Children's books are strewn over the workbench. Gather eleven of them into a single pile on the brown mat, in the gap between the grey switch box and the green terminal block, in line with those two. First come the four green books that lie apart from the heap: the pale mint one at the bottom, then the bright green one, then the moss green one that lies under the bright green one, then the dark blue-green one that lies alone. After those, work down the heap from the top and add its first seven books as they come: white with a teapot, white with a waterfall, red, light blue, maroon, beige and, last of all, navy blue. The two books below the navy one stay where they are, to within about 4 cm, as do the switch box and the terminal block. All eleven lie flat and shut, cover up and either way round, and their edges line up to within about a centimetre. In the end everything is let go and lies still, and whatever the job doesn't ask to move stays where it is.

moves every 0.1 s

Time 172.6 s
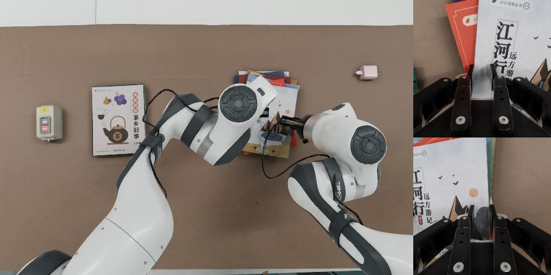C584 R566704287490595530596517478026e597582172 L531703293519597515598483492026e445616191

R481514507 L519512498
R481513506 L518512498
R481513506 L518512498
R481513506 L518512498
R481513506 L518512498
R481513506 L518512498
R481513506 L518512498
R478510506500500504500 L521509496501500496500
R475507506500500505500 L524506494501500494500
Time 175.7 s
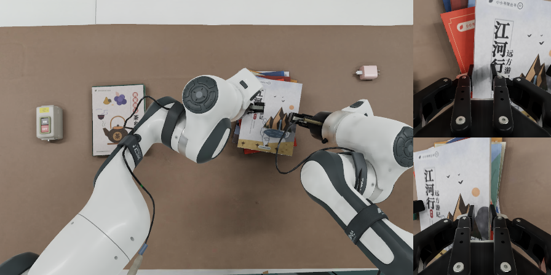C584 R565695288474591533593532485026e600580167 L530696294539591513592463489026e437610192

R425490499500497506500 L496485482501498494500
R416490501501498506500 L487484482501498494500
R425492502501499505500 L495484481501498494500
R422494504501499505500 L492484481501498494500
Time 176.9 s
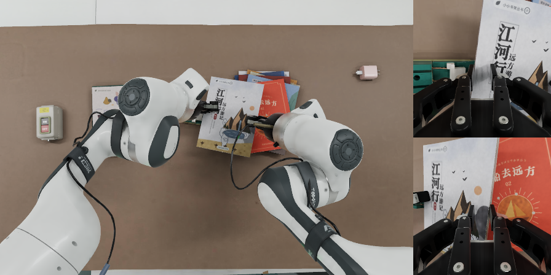C584 R534692287471590533594533492026e593582171 L500697295539591514592462494026e423597186

R423501508501499506500 L492484483501498496500
R422501508502499505500 L490484483502498496500
R416500508502499505500 L485485483502497495500
R425501507501500506500 L494485483502498496500
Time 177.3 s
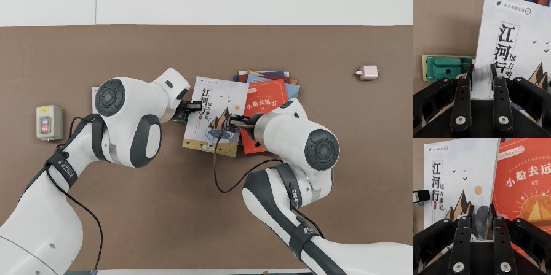C584 R523692287471590533594533495026e590584173 L488697295538591515592462496026e419594184

R423501508501500506500 L492485483502497496500
R422501508502499506500 L491485484502497496500
R417501508502499505500 L486485485501497496500
R426501507501500506500 L495485484501498496500
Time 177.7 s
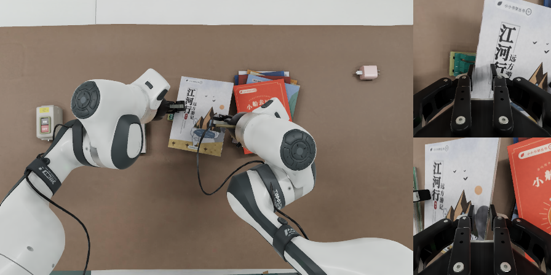C584 R512692287470589534594533497026e586587176 L477696295538591516592462498026e416591182

R423502507501499506500 L493485484501498496500
R422502506501499506500 L491485484501498496500
R417501506501499505500 L486486484501498496500
R426501504500500505500 L496486484501498497500
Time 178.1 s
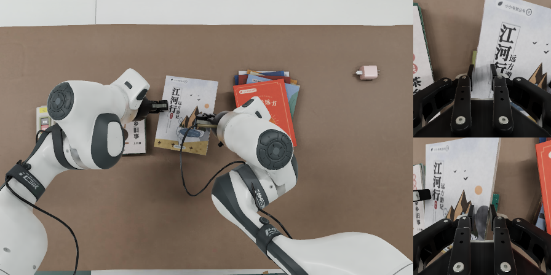C584 R501692288469588534594534499026e582590179 L466696295538591517592461500026e412589180

R423502503500499505500 L493486483501498497500
R422502503500499505500 L492486483500498497500
R416501503501499505500 L486486484500498497500
R426501502500499506500 L496486484500499497500
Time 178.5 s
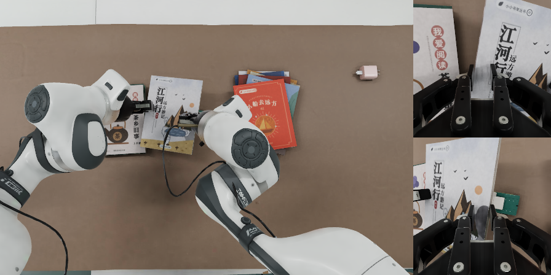C584 R490692289468588535594534502026e577593181 L455696295538591518592462502026e409588178

R423502501500499506500 L493486484500499497500
R423502501500499506500 L493486483499499496500
R417502500500499505500 L487486483499498496500
R427502500500499505500 L497486483499499496500
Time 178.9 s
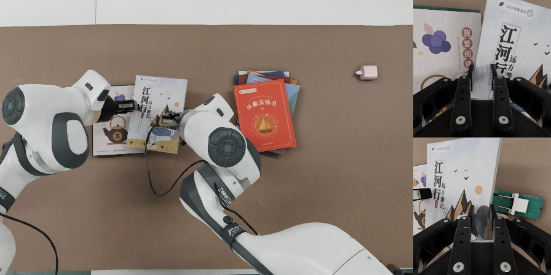C584 R479692289467588534594534504026e572598183 L444696295537591520592461504026e407587176

R424503499500499506500 L494486484499499497500
R426503499500499506500 L496486484499499497500
R421503499500499506500 L491487484499499496500
R415504498500499506500 L485487484499498496500
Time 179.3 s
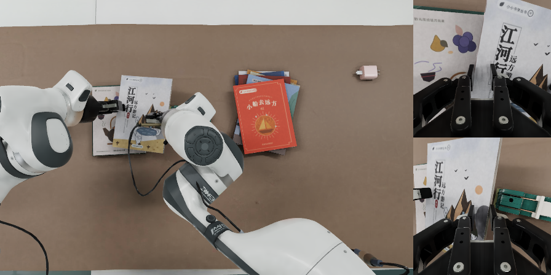C584 R468692290466588534594534506026e567603185 L433697295537591520592462505026e404586175

R426504497500499506500 L496487484499499496500
R434505497500500506500 L504487485499499496500
R437507497500500506500 L507489485499499496500
R437507496500500505500 L507490486499500496500
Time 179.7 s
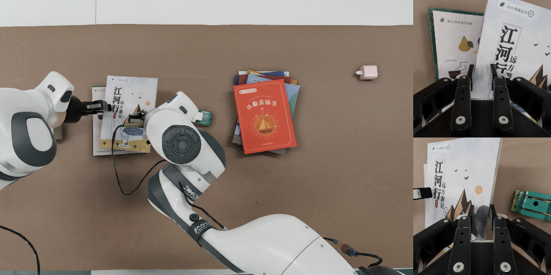C584 R459692290465588534594534508026e562609187 L424697295536591521592462507026e402586175

R436508495500500506500 L506491485499500496500
R437509495500500506500 L507492485499500496500
R442510494500500506500 L512493486498500496500
R447510494500500506500 L517494486498500496500
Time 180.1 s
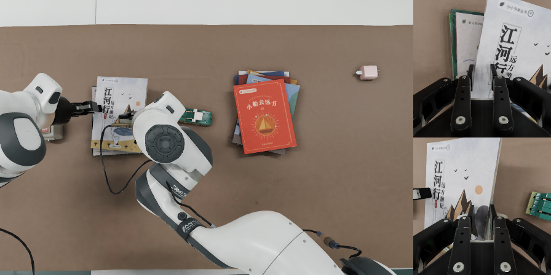C584 R451694291465588533594534509026e557615189 L416698294535591522592462508026e401586175

R451509494500500506500 L521493487498500495500
R455507493500501506500 L526492487499501495500
R457508492500501507500 L528494488499501495500
R458509491500501507500 L529496488499501495500
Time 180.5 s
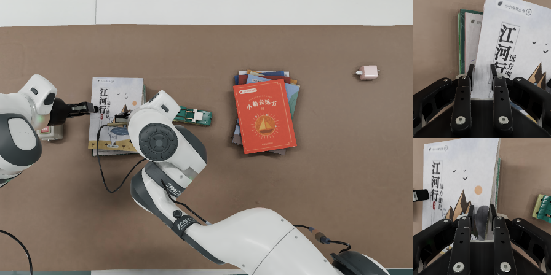C584 R449696291466588534594533510026e555619190 L413699294536591522592462509026e400586175

R459508490500501507500 L529497488498501496500
R460508490500501507500 L530498489498501496500
R460507490500501507500 L531498490499501496500
R461505490500501507500 L532498491499501496500
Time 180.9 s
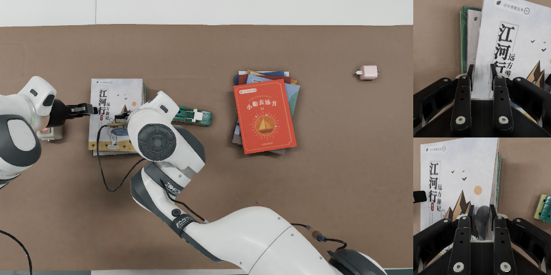C584 R448698292466588533594533510026e555620190 L413700293536591522592462509026e400586175

R461504490500501507500 L533497492499501496500
R461502489500501508500 L533496492499501496500
R461501489500501508500 L533496493499501496500
R461500488500501508500 L533495493499501496500
R461500488500501508500 L533495493499501496500
R461500488500501508500 L533495493499501496500
R461500488500501508500 L533495493499501496500
R461500488500501508500 L533495493499501496500
R461500488500501508500 L533495493499501496500
R461501488500501508500 L532496491499501496500
R461503488500501508500 L532497489499501496500
R460506488500501508500 L532499486499501496500
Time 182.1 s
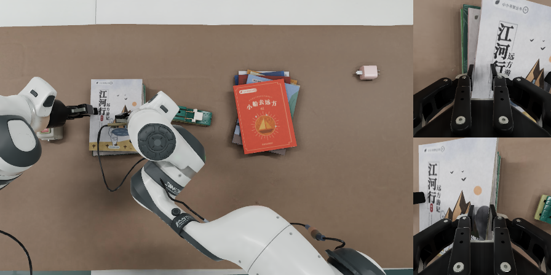C584 R448699292466588533594532510026e554621190 L413700293536591521592461509026e400586175

R459510488500501508500 L531501483499501496500
R459512488500501508500 L531502483499501496500
R459512489500501508500 L530503484500500496500
R459509490500502509500 L530500486500500497500
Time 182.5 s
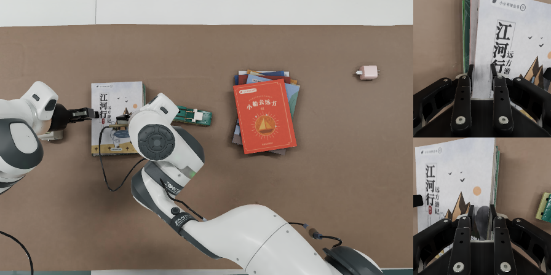C584 R448702291467589532594531510026e554623191 L413703290537591521592461509026e400586175

R459507490501502509500 L530500489500500497500
R459507491501502509500 L531500490
R460505491501501509500 L531499492500501497500
R460505491501501509500 L532500492500501497500
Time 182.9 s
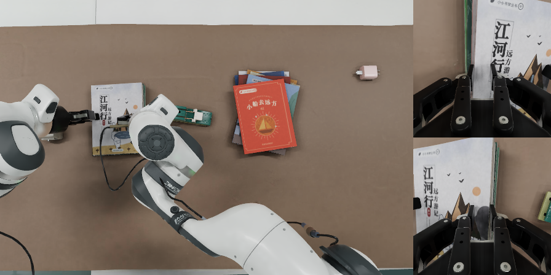C584 R448705291467589532594531510026e553624191 L412705289537591521592461509026e400586175

R460505491501501509500 L532501493500501497500
R460504490501501509500 L532502494500501497500
R460503490501501509500 L532502494500500497500
R460501490501501509500 L532501495500500497500
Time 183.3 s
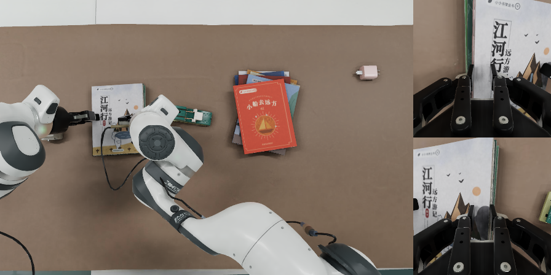C584 R448706291467589532594531510026e553625191 L412705289537591521592461509026e400586175

R460500490501501509500 L532501495500500497500
R460499490501501509500 L532500495500501497500
R460499490501501509500 L532500495500501497500
R460499490501501509500 L532500495500501497500
R460499490501501509500 L532500495500500497500
R460499490501501509500 L532500495500500497500
R460499490501501509500 L532500495
R471502493501503505500 L520502495500499502500
R482505497501504500500 L507503496500498507500
R492507500500506496500 L495503497499496512500
R503509503499507492500 L483503497499494516500
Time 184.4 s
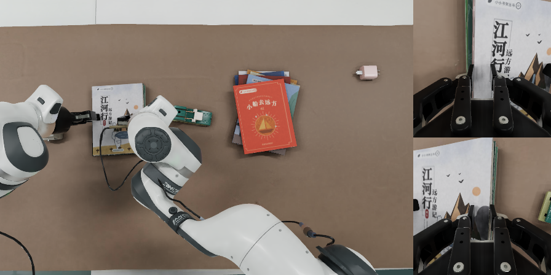C584 R448706291469589534595530509026e552625191 L412706289534592521593464509026e400586175

R504503504499506493500 L484496497499494513500
R503497505499505496500 L487489496500495509500
R506489504499504500500 L498481495501497503500
R512485502499503501500 L507473496502497499500
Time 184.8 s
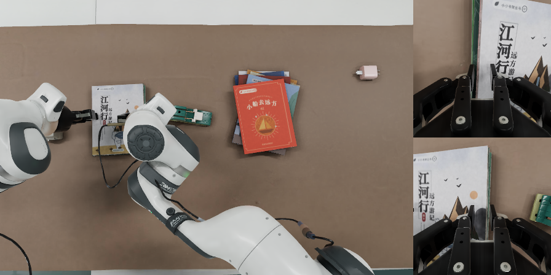C584 R450704293475590535597525507026e552625190 L411704290526594520595471510026e401585174

R525483499498502502500 L521470495502498496500
R537482497497501503500 L533470493502498492500
R533487494497500503500 L529477492501498494500
R537493490497499503500 L532485492501498495500
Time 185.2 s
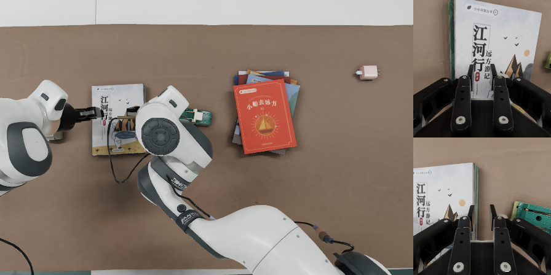C584 R459698297475590536597525506026e556618190 L419698290532592523593465510026e402584171

R538498486496499504500 L535490492501498495500
R535502485496498504500 L535493492500498495500
R539503486495498504500 L539495493500498497500
R542503486495498504500 L541496494501497499500
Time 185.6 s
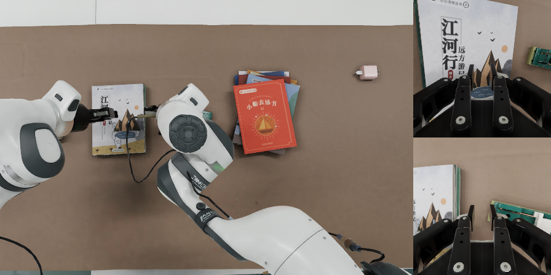C584 R471697297474590535596525507026e563609189 L431697290537590522591460509026e404584171

R543502487495499504500 L542496496501495500500
R544501487496499504500 L545497498501494500500
R544500487496499504500 L545498499501494501500
R544500487496499504500 L543500499501495501500
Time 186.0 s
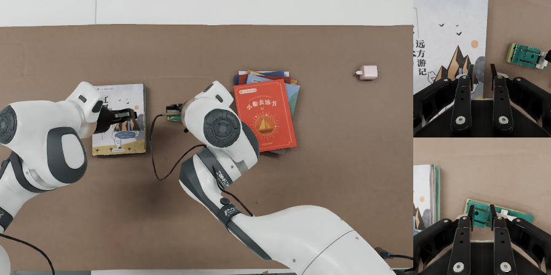C584 R486697297473591533596526508026e571602188 L446695289539590522591459510026e407584170

R544500488496499503500 L542502501501495502500
R544499489497499503500 L542503503501495502500
R543499490497499504500 L542503505501495503500
R543499490497499504500 L543503506501495503500
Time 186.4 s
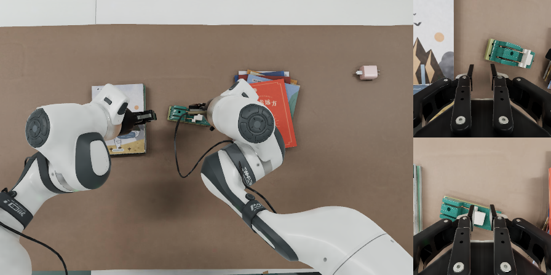C584 R501697297472591531596526509026e578597186 L461695288539589522590458511026e411584171

R543499490497499504500 L544503507501495503500
R543499491498499503500 L544503507501495502500
R542499491498499503500 L545502507502495502500
R542498491498500503500 L545502508502495502500
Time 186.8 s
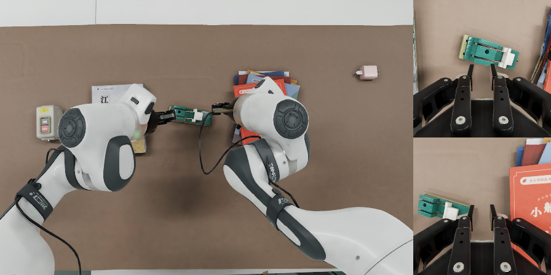C584 R516697297472592529596526510026e585592184 L475695288538590522590459513026e415586174

R541498492498500504500 L545502508502495502500
R541498493498500504500 L546502508502496502500
R542498493498500504500 L546502508502496502500
R541498494498500503500 L545502509502496502500
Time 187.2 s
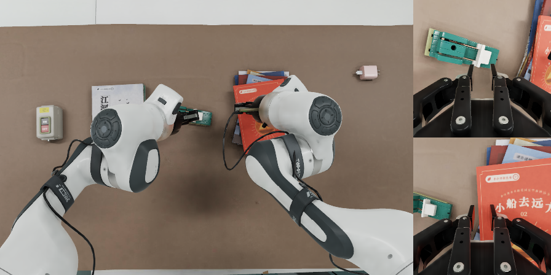C584 R531697298471592528596527510026e590589182 L490695287537590522590459513026e419589177

R541498493498499503500 L545502510502495502500
R540497493498499502500 L545502510502495503500
R539497492497499502500 L544502510502495504500
R538498492497500501500 L545503510501495505500
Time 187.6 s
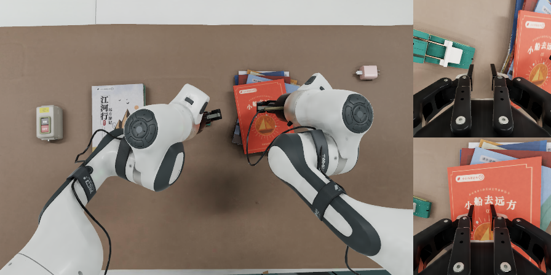C584 R545697298472592527596526511026e595587181 L504695288536590523591460515026e425593180

R538499492496500501500 L545504509500495507500
R532500492497500500500 L539505508500495507500
R528502493497501500500 L535506509500495508500
R524503494497501499500 L529507509500495509500
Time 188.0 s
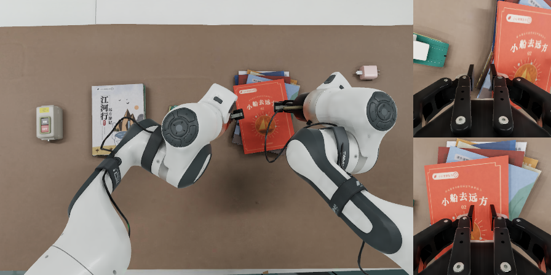C584 R557698298474593526597524511026e598586179 L517697288531593522592465517026e433598183

R520504494497501499500 L524507510500495509500
R515503494 L518505510501495508500
R513504494498500499500 L514505510501495507500
R511504494498500498500 L510505509501496508500
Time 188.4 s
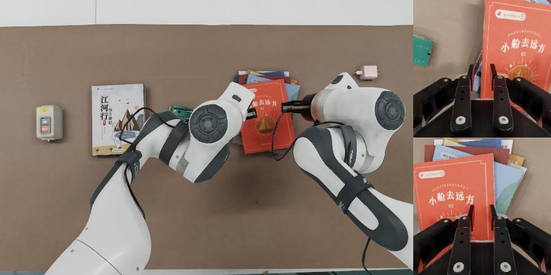C584 R562699298476594526597522510026e599586179 L523698289526594521594470519026e438603184

R509504495498500498500 L508505508501496508500
R508504495498501498500 L507504508501496507500
R506503496 L506503508502496506500
R504505496498502498500 L503505507502495507500
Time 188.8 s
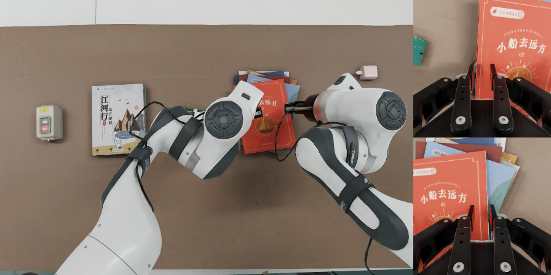C584 R565700298478594525597520510026e599586179 L526700289521596519595475520026e442607186

R502507496499502497500 L501506507502495509500
R500507497499502497500 L499506506502495509500
R497506498499503498500 L499504507502496507500
R496504499499503499500 L499502507503496505500
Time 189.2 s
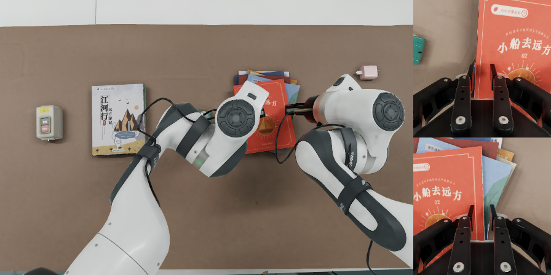C584 R567701297481595525598517511026e599586179 L527702289516597518596480522026e444609187

R495503500499504500500 L497500507503496504500
R496503500499504500500 L496499507503496504500
R496503500499504500500 L496499506503497504500
R496503500 L496498505503497504500
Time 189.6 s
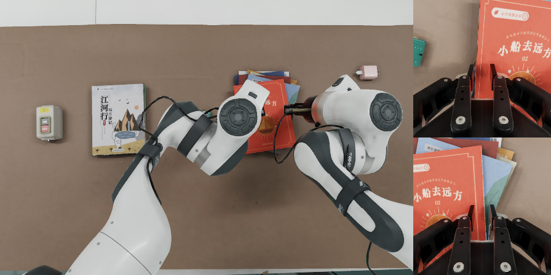C584 R566702297482595525598517509026e599586179 L527702290514597519596482522026e445610187

R497503501 L498499503503497503500
R499503501 L499500502502498502500
R500502502
R501502502
